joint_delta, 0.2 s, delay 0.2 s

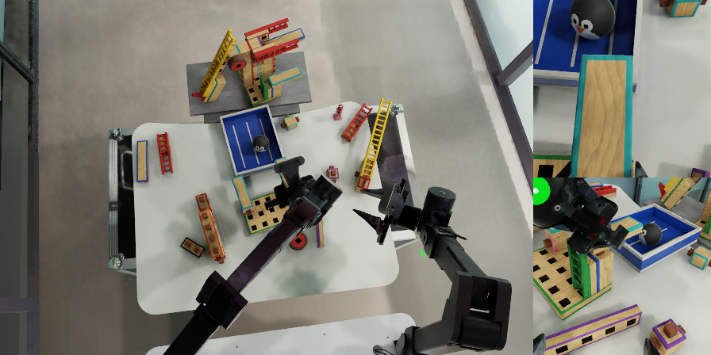R joints -19 99 41 10 -68 -46, 366 -246 156, 51 80 -30, 84 -54 0, 53. L joints -49 149 135 -52 -37 -53, 454 -78 105, 66 15 -74, 21 -98 0, 31. Camera 150 25 1200, 29 -4 -96, -13 -99 0

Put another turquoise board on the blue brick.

R500500500500500500501 L501507499510504500484
